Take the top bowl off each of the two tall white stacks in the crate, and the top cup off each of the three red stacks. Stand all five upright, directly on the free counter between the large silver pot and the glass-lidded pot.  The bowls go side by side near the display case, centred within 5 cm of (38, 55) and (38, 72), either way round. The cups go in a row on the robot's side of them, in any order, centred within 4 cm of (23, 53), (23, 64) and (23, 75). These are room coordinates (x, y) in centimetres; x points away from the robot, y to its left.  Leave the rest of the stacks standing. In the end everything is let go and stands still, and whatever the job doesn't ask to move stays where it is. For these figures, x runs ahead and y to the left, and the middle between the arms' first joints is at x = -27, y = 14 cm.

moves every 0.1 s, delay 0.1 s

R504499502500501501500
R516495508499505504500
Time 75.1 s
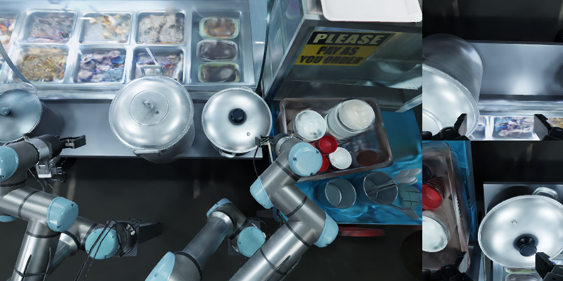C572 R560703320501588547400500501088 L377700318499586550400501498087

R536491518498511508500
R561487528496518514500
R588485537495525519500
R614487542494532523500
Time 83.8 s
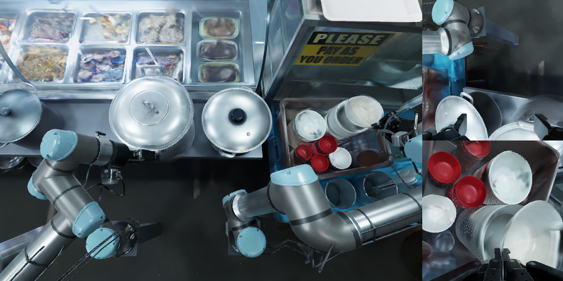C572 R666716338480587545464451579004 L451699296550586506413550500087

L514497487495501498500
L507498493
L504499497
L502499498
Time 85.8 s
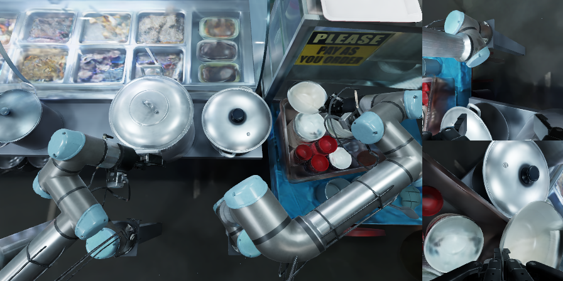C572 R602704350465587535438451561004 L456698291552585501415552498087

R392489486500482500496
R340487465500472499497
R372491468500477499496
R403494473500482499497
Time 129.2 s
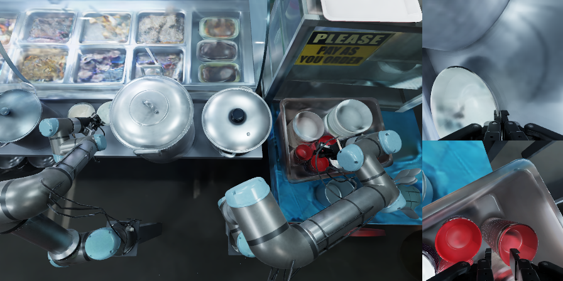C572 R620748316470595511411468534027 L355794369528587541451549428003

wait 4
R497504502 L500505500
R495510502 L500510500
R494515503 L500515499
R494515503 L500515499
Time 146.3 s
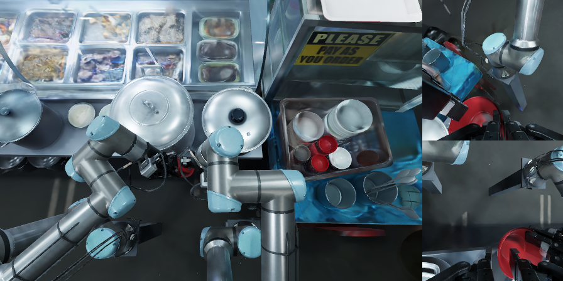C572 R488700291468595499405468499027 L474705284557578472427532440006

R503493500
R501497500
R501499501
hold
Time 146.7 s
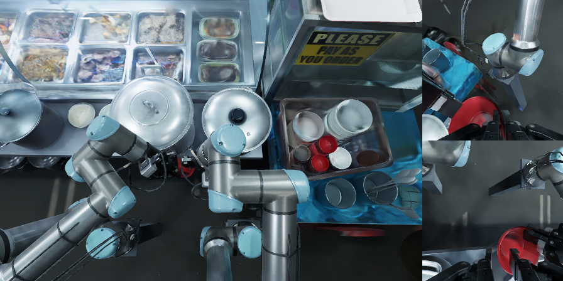C572 R488698291468595499405468499027 L474705284557578472426532440006

hold
L497501504500499500493
L488501514501496499493
L474502529503491497493
L455503545505486496493
L435504559508481495493
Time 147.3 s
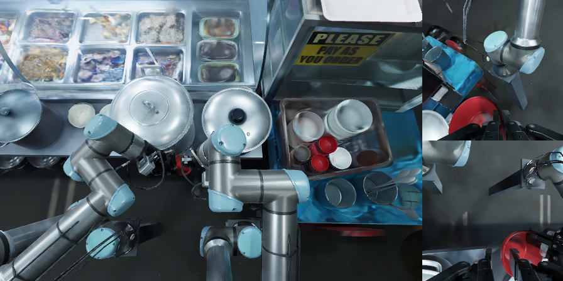C572 R488698292468595499405468499027 L471705287558577474429533438006

L415505568510477494493
L397506571513473494493
L415505554510478495493
L405505550512476496493
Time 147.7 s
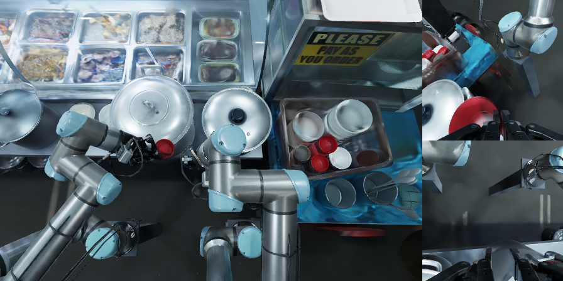C572 R488698292468595499405468499027 L450707305565575494444542429006

L396506544513475497493
L383506540514472498493
L375507533515471499493
L377507523514472501493
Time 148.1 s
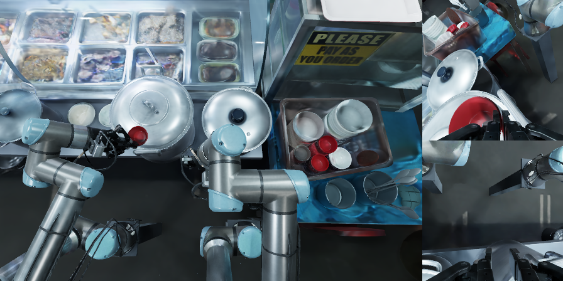C572 R488698292468595499405468499027 L425708316566573516461551424006

L387506513513474502493
L405505506511478502493
L429504501508484502493
L454502499505489501493
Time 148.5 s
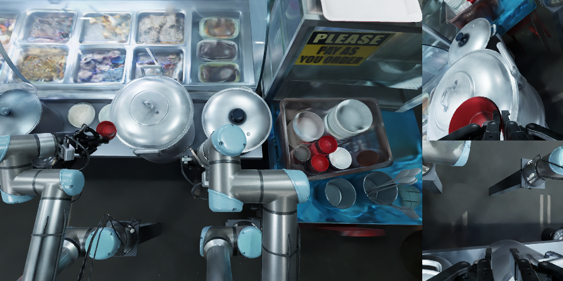C572 R488698292468595499405468499027 L399710319560571536476559423006

L473501499503494501493
L486501499502497500493
L493500499
L497500499
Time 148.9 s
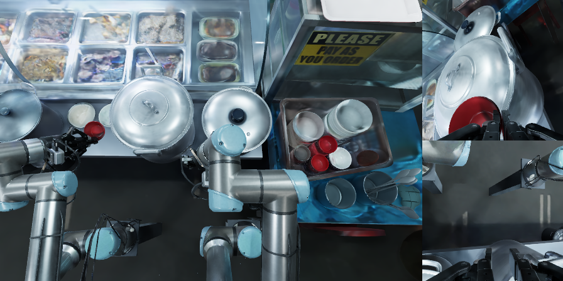C572 R488698292468595499405468499027 L393710319558571541480561423006

hold
hold
hold
hold
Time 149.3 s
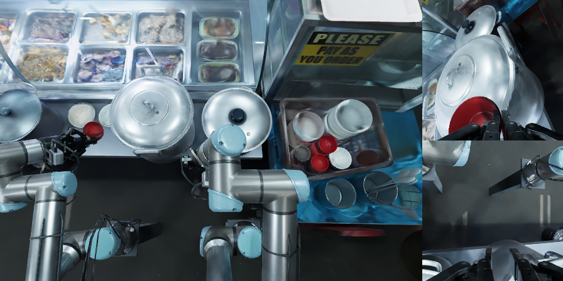C572 R488698292468595499405468499027 L392710318558570541480561423006

hold
L497503504499499500493
L489512514498496500493
L475526529496492499493
L457544545493488498493
L438564558490483497493
L418585565488479496493
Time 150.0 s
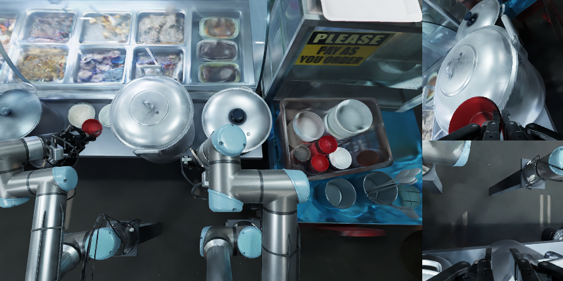C572 R488698292468595499405468499027 L386717326555571543486558420006

L432571551490483497493
L419586549489480496493
L409600542489478495493
L425582531491482496493
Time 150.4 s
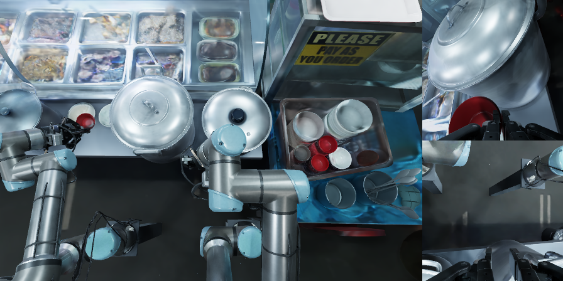C572 R488698292468595499405468499027 L367736339551574545502551414006

L414598525490480495493
L408610514489478495493
L426591508491483496493
L422600500491481495493
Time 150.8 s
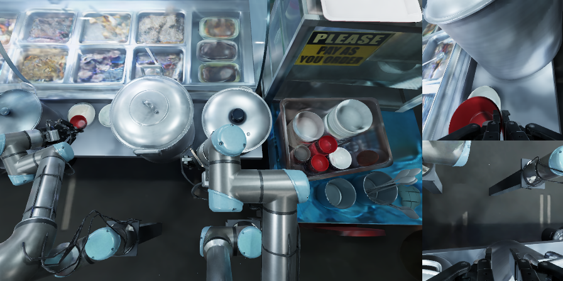C572 R488698292468595499405468499027 L347760345546576547519543412006

L425603491491481494493
L442581491493485495493
L444582485493485495493
L453572484494487496493
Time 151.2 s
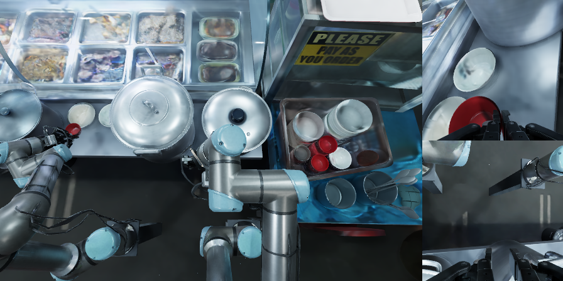C572 R488698292468595499405468499027 L330781344542577548533537413006

L462560485495490497493
L474543488496493498493
L484527492497496499493
L492515496498498499493
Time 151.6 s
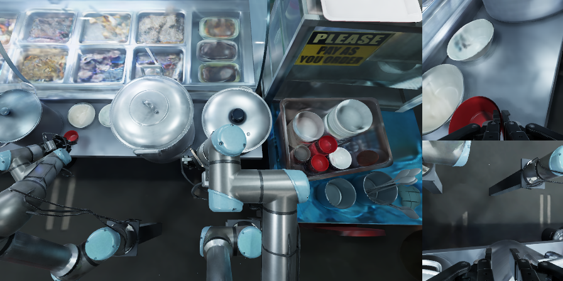C572 R488698292468595499405468499027 L323793341541577548540533414006

L496507498
L498504499
L498502500
hold
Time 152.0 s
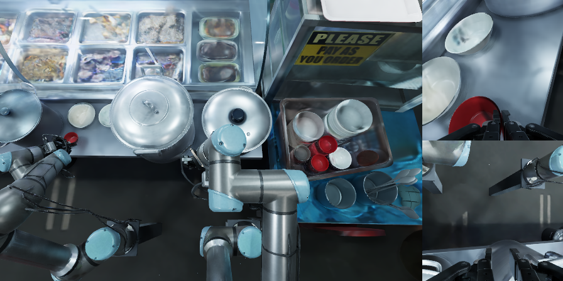C572 R488698292468595499405468499027 L321796340541578548541531414006

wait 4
R503500504
R511503517500503500500
R524507537500507500500
R543514560500511500500
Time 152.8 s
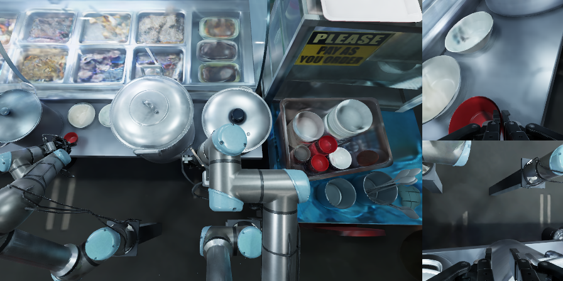C572 R490698294468595500405468500027 L321796340541578548541531414006

R566521582500516500500
R593528598500520500500
R580524579500516500500
R603530583500519499500
